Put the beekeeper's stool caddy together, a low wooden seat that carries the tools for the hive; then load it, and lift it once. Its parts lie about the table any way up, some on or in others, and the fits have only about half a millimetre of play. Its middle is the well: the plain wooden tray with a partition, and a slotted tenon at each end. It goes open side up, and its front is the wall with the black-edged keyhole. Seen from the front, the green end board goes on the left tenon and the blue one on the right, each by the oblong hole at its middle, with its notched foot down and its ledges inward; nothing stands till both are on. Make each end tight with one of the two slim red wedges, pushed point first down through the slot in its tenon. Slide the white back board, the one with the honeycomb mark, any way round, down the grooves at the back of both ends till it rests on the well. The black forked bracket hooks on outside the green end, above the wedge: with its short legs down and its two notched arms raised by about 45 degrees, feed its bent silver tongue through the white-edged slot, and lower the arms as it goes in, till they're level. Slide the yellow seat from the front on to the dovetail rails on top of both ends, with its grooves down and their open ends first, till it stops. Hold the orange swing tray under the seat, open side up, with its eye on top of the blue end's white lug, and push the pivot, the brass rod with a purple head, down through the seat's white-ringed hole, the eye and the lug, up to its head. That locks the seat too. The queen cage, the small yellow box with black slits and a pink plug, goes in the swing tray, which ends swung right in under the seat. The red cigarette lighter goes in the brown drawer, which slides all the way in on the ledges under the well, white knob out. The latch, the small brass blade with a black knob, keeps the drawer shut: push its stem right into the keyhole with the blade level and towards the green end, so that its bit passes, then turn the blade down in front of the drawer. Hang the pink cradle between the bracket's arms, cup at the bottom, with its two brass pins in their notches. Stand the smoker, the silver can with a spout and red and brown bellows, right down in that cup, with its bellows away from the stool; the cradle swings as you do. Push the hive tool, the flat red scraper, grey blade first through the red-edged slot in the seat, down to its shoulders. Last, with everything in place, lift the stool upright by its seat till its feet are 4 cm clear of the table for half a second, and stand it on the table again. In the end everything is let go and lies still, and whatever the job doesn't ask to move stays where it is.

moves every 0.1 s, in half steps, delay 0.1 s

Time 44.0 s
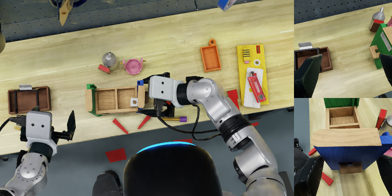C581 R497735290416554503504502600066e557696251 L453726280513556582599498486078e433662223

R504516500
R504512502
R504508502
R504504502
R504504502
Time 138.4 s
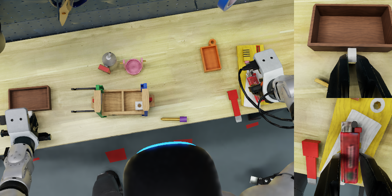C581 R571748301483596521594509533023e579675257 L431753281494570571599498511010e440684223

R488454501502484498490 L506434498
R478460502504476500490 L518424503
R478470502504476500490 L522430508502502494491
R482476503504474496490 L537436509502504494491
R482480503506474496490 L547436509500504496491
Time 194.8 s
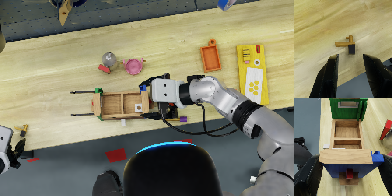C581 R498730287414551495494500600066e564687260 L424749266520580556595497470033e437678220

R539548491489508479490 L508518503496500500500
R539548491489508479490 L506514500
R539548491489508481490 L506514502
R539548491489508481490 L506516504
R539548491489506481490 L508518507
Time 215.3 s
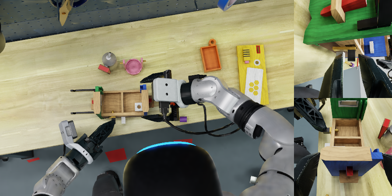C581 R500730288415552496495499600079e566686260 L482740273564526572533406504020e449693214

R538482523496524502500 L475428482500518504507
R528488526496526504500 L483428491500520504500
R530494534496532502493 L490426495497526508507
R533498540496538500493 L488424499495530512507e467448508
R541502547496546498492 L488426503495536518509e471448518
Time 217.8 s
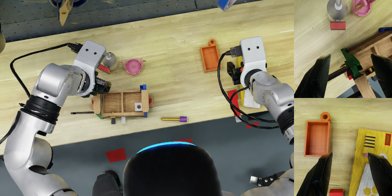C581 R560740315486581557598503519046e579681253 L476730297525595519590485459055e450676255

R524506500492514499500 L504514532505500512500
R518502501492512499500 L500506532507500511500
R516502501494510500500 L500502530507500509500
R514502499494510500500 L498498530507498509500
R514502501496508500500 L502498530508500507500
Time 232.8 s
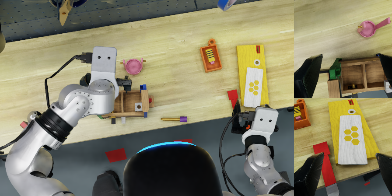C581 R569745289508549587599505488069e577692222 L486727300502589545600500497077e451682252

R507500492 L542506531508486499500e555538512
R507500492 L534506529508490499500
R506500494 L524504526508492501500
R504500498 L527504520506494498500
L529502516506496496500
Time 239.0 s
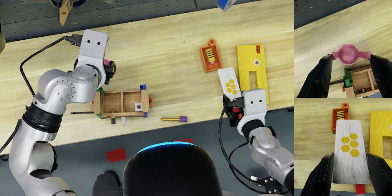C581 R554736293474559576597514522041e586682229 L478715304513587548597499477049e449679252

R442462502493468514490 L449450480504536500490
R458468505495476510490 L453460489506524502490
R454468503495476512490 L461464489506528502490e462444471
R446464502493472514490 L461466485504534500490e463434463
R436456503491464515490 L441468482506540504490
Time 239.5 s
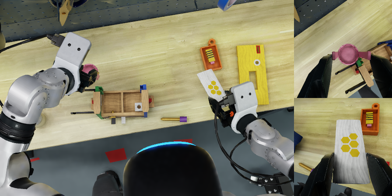C581 R543731292455562564589523540041e588679234 L469707299525587543589497455049e441670247

R432456499489462515490 L455480479502546502490
R432458497489462515490 L457486481504546502490
R434458497489462515490 L457490483506546502490
R434458497489462515490 L457500483506546502490
R436460497487462515490 L459508481506546504490
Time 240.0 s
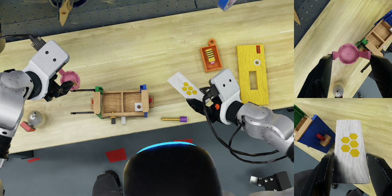C581 R528724291432561540569538561041e587676243 L460703293539586533569496428049e436659239

R434460497487462515490 L461518481506544504490
R436460497487462515490 L463522481506544504490
R436460499487464515490 L467530482506544504490
R436460499487464515490 L473536482504546504490
R436458501489464517490 L477548482504546504490
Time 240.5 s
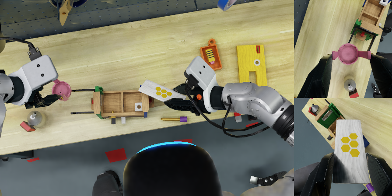C581 R513717289418556508543552574041e580676255 L454709288549585519541497409049e435661237

R438458502489464515490 L479556482504544504490
R461472507495478510490 L481540487504528504490
R485484511502492504490 L487536489504522504490
R499488516506502504490 L491536491504518504490
R495484518508502505490 L495542492502518502490
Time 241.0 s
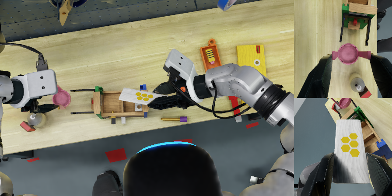C581 R504713287415550487525562574041e573676263 L452719286551586506516498401049e437667241

R495484518508502505490 L491534491502514502490
R495482518510502505490 L490524493502510502490
R493484516508502505490 L494516496502506504490
R495488512506502502490 L500512496
R497494508 L504512498
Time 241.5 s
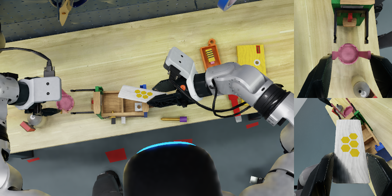C581 R504711288414549488525561576041e573676263 L452725285551586502506498400049e439671243

R500496504 L508512499500502500490
L506512500
L506512498
L500506500
L496504500
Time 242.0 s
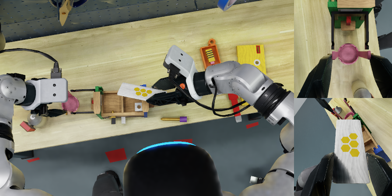C581 R503711289414549490525560576041e573676263 L455727284551586500504498400049e440672243

L494500502
L494500502
L494500502
L494500502
L494500502
L494500500
L496498500
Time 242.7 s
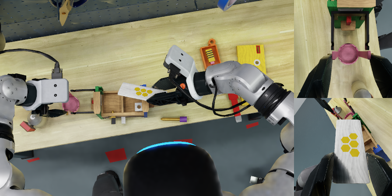C581 R504711289414550490525560576041e573676263 L455728284551586501504498400049e440673243

hold
hold
hold
hold
L502502500502502500490
L502502500502504500490
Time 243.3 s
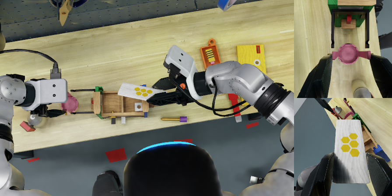C581 R504711289414550490525560576041e573676263 L454728284551586501505498400049e440672243

hold
hold
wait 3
L504502500
L504502498498502500490
hold
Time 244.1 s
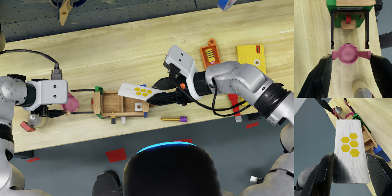C581 R504711289414550490525560576041e573676263 L454728284551586501503499400049e440673243

hold
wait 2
L504502502
L508502503
L512502501
L514500501
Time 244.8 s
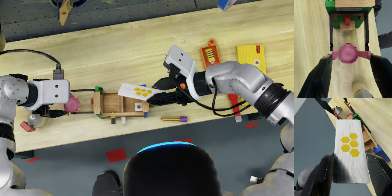C581 R504711289414550490525560576041e573676263 L455728284551586500503498400049e440673244

L516498501
L512500499
L512500499
L506500498
hold
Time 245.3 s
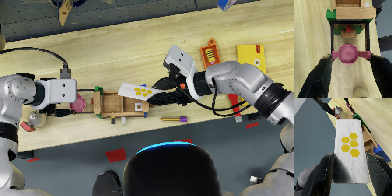C581 R504711289414550490525560576041e573676263 L459728284551586500502498400049e440673243

hold
hold
hold
hold
hold
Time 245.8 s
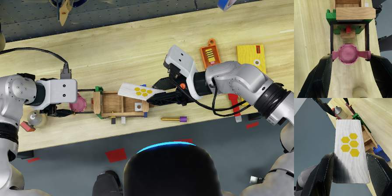C581 R504711289414550490525560576041e573676263 L459728284551586500503498400049e440672243

hold
L500504500
L500508500502498500490
L500510500
L502510500
L502508500
L502510500
L502508500
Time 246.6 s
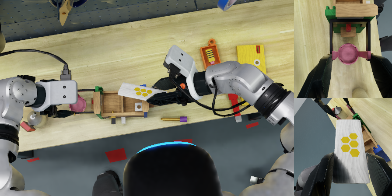C581 R504711289414550490525560576041e573676263 L459730284551586501504499400049e440673243

L502506500
L504504500
L504504500
L504504500
L504504500
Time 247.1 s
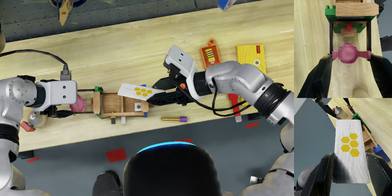C581 R504711289414550490525560576041e573676263 L458730284551586501504499400049e440673243

L500500500
hold
hold
hold
hold
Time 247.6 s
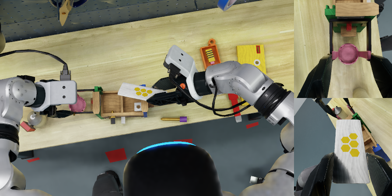C581 R504711289414550490525560576041e573676263 L458730284551586501504499400049e440673243

L502500500500500500520
L500500500500500500520
L500500500500500500517
hold
hold
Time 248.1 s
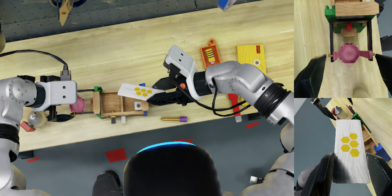C581 R504711289414550490525560576041e573676263 L458731284551586501504499400067e440673243

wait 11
L494480500
L488460499504500500500
L512446501518504495494
L542446505533508490494
L566454505541510487488
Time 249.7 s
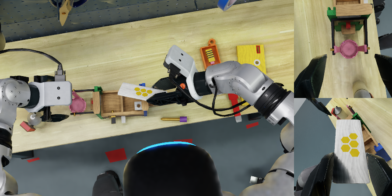C581 R504711289414550490525560576041e573676263 L457725284550586506503505400064e438670240

L574458505543510485491
L574462505543510485488
L572464505543510487492
L570468505543512489488
L570472505543512489491
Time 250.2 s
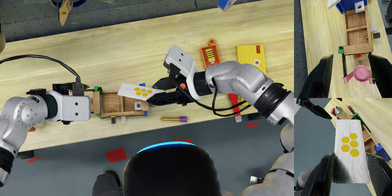C581 R504711289414550490525560576041e573676263 L471718284558577527498535406046e434665232

L570476503543512489493
L566478501543510489500
L544484501530508494500
L540490501527506494500
L540492501525506494500
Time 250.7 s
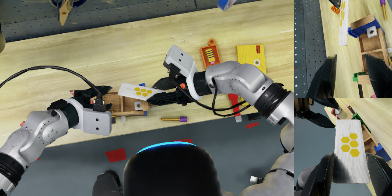C581 R504711289414550490525560576041e573676263 L483715285565563543495560420038e434666230

L544494497525506492500
L530496496516504495500
L524500496514504497500
L522502496512504497500
L524502496512504495500
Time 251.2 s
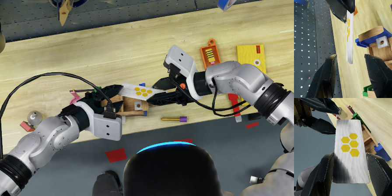C581 R504711289414550490525560576041e573676263 L489714286568554550495571430038e435669230

L524502496512504495500
L522502496510504497500
L523502494510504497500
L521502493508504497500e506522494
L517502493506504496500e505518492
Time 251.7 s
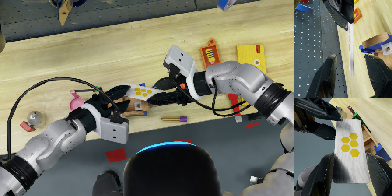C581 R504711289414550490525560576041e573676263 L493714286570548553495577436038e435672230

L510498497
L504496498
L504500496
L504500496
L504500496
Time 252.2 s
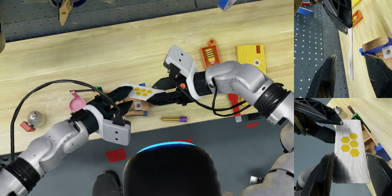C581 R504711289414550490525560576041e573676263 L494714286571546553495578438038e436674230

L504500498
hold
hold
hold
hold
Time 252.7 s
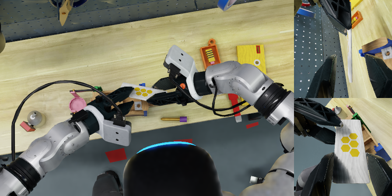C581 R504711289414550490525560576041e573676263 L494714285571546553495578438038e436674230

L506502502498500500482
L510504507498498500482
L511506509498498500490
L511508511
L511508511
